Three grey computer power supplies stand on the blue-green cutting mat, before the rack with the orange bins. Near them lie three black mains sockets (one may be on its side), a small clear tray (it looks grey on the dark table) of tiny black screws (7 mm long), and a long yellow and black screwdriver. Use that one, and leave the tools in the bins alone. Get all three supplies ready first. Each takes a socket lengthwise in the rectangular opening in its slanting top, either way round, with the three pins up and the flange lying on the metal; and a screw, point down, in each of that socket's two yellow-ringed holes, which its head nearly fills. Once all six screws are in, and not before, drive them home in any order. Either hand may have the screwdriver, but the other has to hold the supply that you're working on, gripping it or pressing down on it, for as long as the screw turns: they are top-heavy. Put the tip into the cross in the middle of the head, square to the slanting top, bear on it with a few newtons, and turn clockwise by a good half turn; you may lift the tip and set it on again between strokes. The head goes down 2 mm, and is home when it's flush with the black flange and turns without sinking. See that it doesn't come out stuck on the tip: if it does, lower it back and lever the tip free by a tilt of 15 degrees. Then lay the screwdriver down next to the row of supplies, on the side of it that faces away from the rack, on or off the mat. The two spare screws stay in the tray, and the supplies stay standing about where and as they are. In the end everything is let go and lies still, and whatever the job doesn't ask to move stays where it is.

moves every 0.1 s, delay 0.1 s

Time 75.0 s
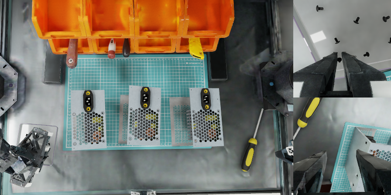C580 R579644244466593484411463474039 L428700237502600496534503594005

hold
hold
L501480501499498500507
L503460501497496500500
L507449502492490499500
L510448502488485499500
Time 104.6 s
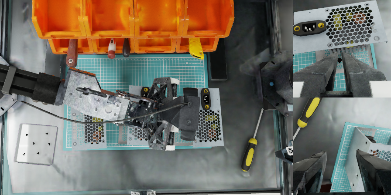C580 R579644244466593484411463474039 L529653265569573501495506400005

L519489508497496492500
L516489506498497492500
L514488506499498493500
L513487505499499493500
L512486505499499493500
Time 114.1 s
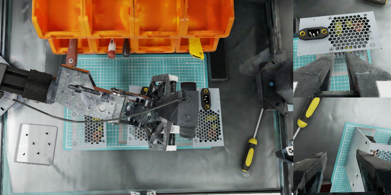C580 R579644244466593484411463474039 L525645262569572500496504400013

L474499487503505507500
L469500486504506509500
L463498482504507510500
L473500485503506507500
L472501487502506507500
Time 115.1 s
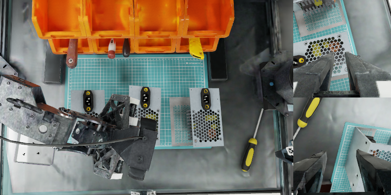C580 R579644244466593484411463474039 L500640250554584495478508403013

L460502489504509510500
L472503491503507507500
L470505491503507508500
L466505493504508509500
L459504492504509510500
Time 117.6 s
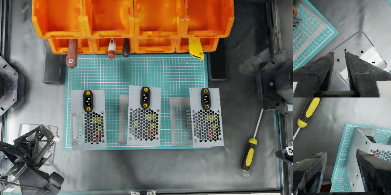C580 R579644244466593484411463474039 L441667239513599493433504426013

L480536503505505507500
L479534506505504507500
L475538509506504507500
L472541510506505507500
L478533508506504506500
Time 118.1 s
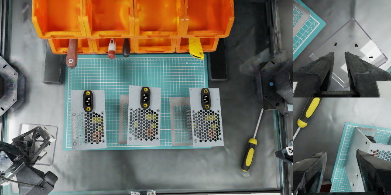C580 R579644244466593484411463474039 L432679240508600496428503431013

L481529510505503506500
L481526510505503506500
L481525511506502506500
L483523510506503506500
L485521509505502505500
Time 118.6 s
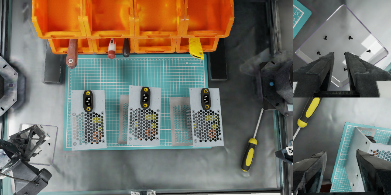C580 R579644244466593484411463474039 L427685242505600498425503433013

L487519509505501505500
L488517508505502505500
L489516508505501505500
L488516508505501505500
L488516508504501505500
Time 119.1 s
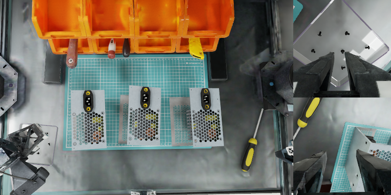C580 R579644244466593484411463474039 L424689244504600499424502435013

L490515508504501504500
L492513507504501504500
L493511506504501504500
L493510506505501504500
L494510506505501504500
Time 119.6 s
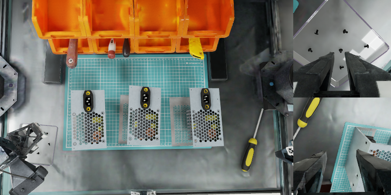C580 R579644244466593484411463474039 L423690244503600499424502435013

L494510506505501504500
L496507504503500503500
L497505503
L498502502
L498501501
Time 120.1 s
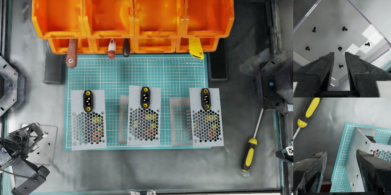C580 R579644244466593484411463474039 L421692245500600503424502436013

hold
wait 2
L500506500
L500510501
L500512500
L500510500
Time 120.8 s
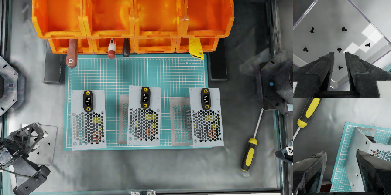C580 R579644244466593484411463474039 L421695246500600503423502436013

L501506500
L501506499
L500507500
L500508500
L501507500
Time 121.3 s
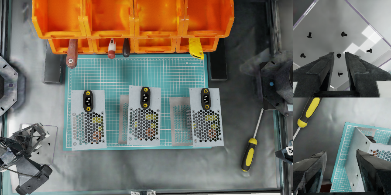C580 R579644244466593484411463474039 L421698245499600503423501436013

L501505500
L501502500
hold
hold
hold
L501500500500500500492
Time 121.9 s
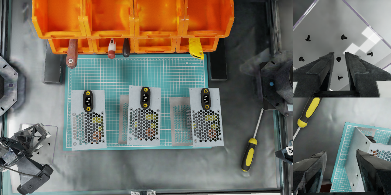C580 R579644244466593484411463474039 L421699245500600503423502436013

L500501500500500500492
hold
hold
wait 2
L503482499501499499507
L505463497
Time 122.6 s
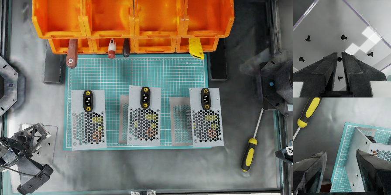C580 R579644244466593484411463474039 L421699246499600504423502436005

L519448490501495494500
L531444484502491491500
L539444482503488487500
L541443483503486486500
L540442484502485484500
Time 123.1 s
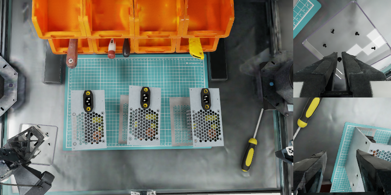C580 R579644244466593484411463474039 L430680243507599510432512427005

L538442487502485484500
L535442490501485483500
L533442492500484483500
L530445496500484483500
L530448499499484483500
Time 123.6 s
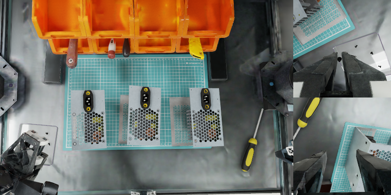C580 R579644244466593484411463474039 L446657240526594520459529414005

L529454503499484483500
L529458506499483483500
L531463510499483483500
L533468512500484483500
L535473516500484482500
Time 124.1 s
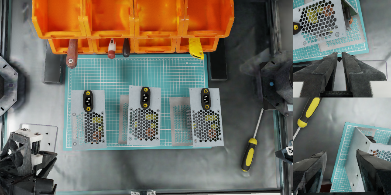C580 R579644244466593484411463474039 L455644242540588527485535408005

L536476518500484482500
L538479521500484481500
L540482522500485480500
L541487524501487480500
L541490525502489481500
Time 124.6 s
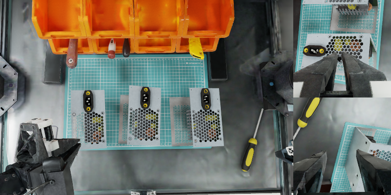C580 R579644244466593484411463474039 L469638250553576539515536408005

L531492521502492485500
L530496524502493486500
L532499525502493485500
L533500527502494486500
L533502529502495486500
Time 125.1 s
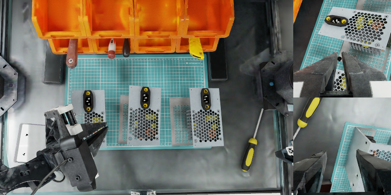C580 R579644244466593484411463474039 L483639259562562547534533412005

L532503530502495486500
L533505530501496486500
L522500521501497491500
L519504522498497494500
L517508522495496495500
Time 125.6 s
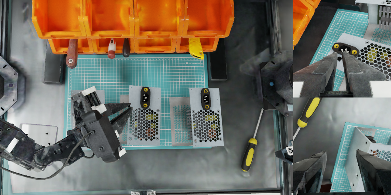C580 R579644244466593484411463474039 L495643269568552551543528414005

L518511524494496495500
L513506521496496496500
L507505513496497497500
L503506508495498498500
L501507507496498499500
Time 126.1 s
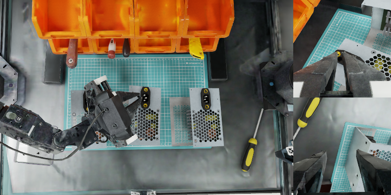C580 R579644244466593484411463474039 L500650276568554549547519414005

L500505507496498499500
L500503507497497499500
L501502507497497499500
L501502507497497499500
L501502506497498499500
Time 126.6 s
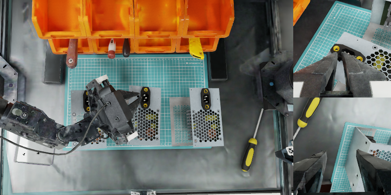C580 R579644244466593484411463474039 L499654277567557548549515414005

L500500506498498499500
L501497505
L501496505
L501494505
L501494505
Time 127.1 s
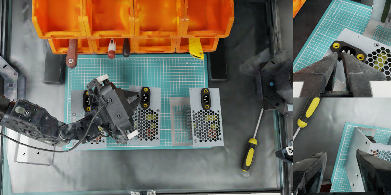C580 R579644244466593484411463474039 L499656277566559547549514414005

L501494504
L501494504
L501493504
L501494502
L501494502
L501495500
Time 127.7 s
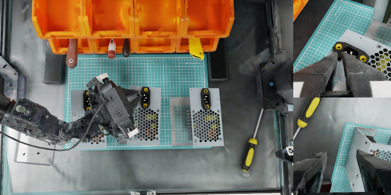C580 R579644244466593484411463474039 L499656278566558548550514415005

L501495500
L501495500
L501496500
L501498500
hold
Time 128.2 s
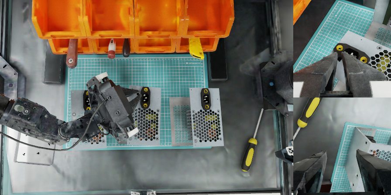C580 R579644244466593484411463474039 L499655279566558548550514415005

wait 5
L505502503
L509503505
L511506507
L510508506
L508509504
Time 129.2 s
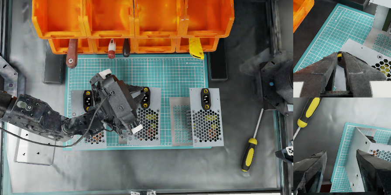C580 R579644244466593484411463474039 L502654280567557548551512415005

L506511503
L506513503
L506513503
L505512503
L503510502
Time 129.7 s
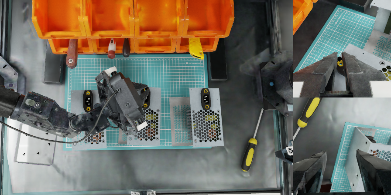C580 R579644244466593484411463474039 L505656282567557548551513415005

L502508501
L501508500
L500508500
L500508500
L500508500
L501505500
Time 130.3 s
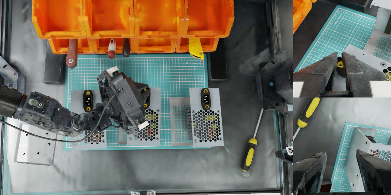C580 R579644244466593484411463474039 L505657282566557548550513415005

L500504500
L500502501
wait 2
L499502499
L499504499
L499504500
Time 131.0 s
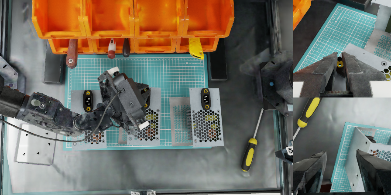C580 R579644244466593484411463474039 L505658282566557548551513415005

L498506499
L497507500
L496507500
L496506500
L497504500
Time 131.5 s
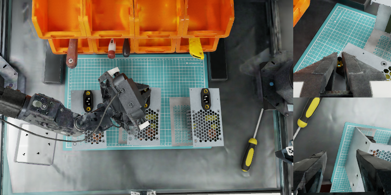C580 R579644244466593484411463474039 L505659282567557548551512415005

L497504500
L497504500
L498503499
L499502499
hold
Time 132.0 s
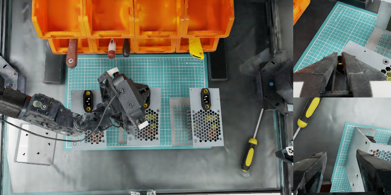C580 R579644244466593484411463474039 L505660283566558548551513415005

hold
hold
hold
L499500499
L499500498
L499499498
L499499498
L499500497
L500500498
L499499498
L499499498
L500499498
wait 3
L500499499499499500514
L500499499499499500507
hold
L501499503
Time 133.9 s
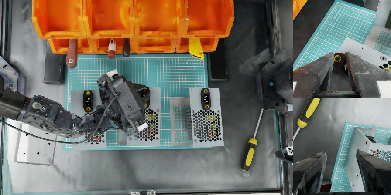C580 R579644244466593484411463474039 L504660282566558548551513415014

L501500502
L501499502
L501499501
L499493500
L497487498
L494486496
L493486495
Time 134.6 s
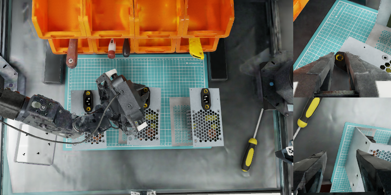C580 R579644244466593484411463474039 L503659282564559549552514416013

L493488493
L492491493
L492493494
L491494495
L492494496
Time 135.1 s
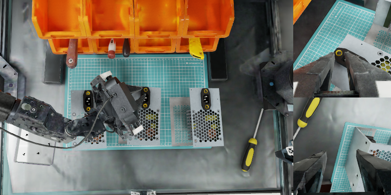C580 R579644244466593484411463474039 L501656279565559548552512415013

L494495498
L496497499
L497498499
L497498499
L497498500
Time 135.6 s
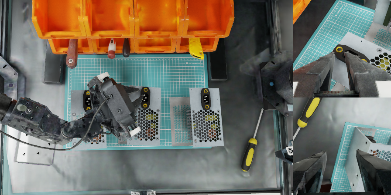C580 R579644244466593484411463474039 L500655279565559548552512415013

L498498499
hold
hold
hold
hold
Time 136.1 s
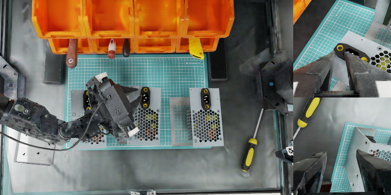C580 R579644244466593484411463474039 L499655279565558548551513415013

hold
L486488493500503504500
L471476487499505508500
L461479482497506510500
L459491482496506511500
L459501484497506512500
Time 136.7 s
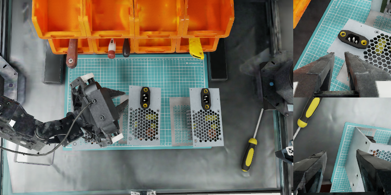C580 R579644244466593484411463474039 L490648274563564544544517412013

L474503490498504508500
L474504489498505509500
L468505488497506511500
L463505486497507512500
L461506484496509512500
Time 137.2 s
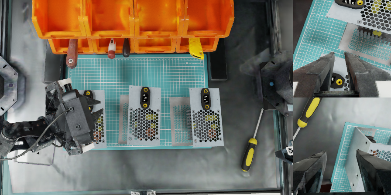C580 R579644244466593484411463474039 L475648269557574536533520408013

L461507485496510512500
L465507487497509511500
L464508487497509512500
L462510486497511513500
L468509488497509511500
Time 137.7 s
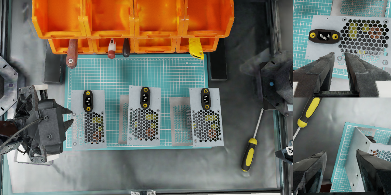C580 R579644244466593484411463474039 L457649262548585523512519403013

L469513487497510511500
L467518487496512512500
L473516489497510510500
L476521488497511510500
L474527487497512511500
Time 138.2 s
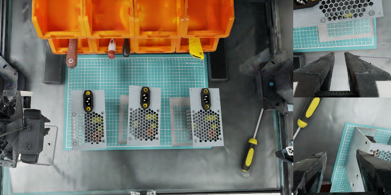C580 R579644244466593484411463474039 L446653258540591512495515401013

L478525488497510510500
L482530489497509508500
L485537490497509508500
L484541489497510509500
L487545492497507508500
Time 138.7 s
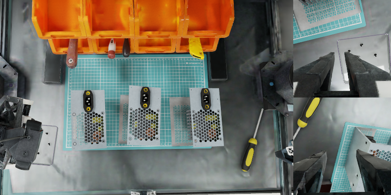C580 R579644244466593484411463474039 L437666254530595501475509404013

L489547495497505507500
L492545497498504506500
L495534500499502505500
L496529502499500504500
L495527504499499504500
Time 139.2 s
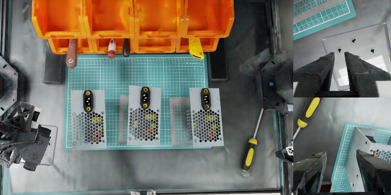C580 R579644244466593484411463474039 L434680252525597496467504406013

L495526504500500504500
L495522503500499504500
L495520503500499503500
L496517503500499503500
L497516503500499503500
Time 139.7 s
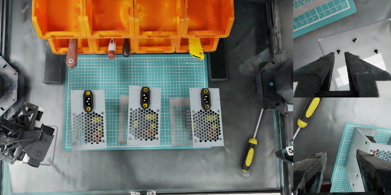C580 R579644244466593484411463474039 L432687253524597494465503406013

L497515504500498503500
L497515504500498503500
L496515504500499503500
L497512503500498503500
L498510503500498503500
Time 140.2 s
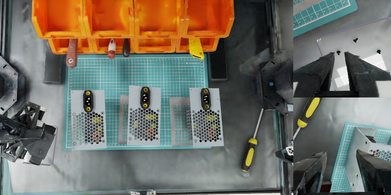C580 R579644244466593484411463474039 L431690253523597493465502407013

L498508502501498503500
L498507502501498503500
L498506502501498503500
L498506502501498503500
L500504501
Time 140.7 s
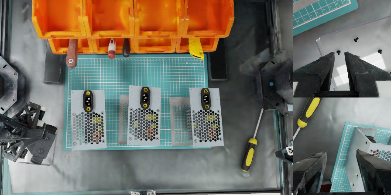C580 R579644244466593484411463474039 L431692253521598494465501406013

L500503501
hold
hold
hold
L500505500
L501509499
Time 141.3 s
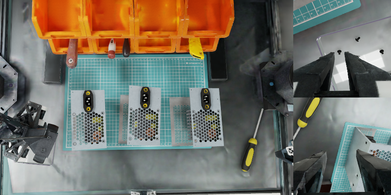C580 R579644244466593484411463474039 L431693254520598494466501406013

L501511500
L500511502
L499510502
L499510502
L499510502
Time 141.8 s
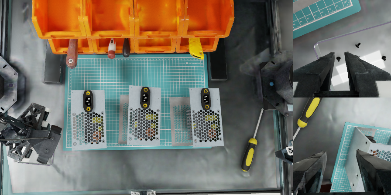C580 R579644244466593484411463474039 L432697253521598494465501406013

L498508502
L498505502
L498503502
L498502502
L498501502
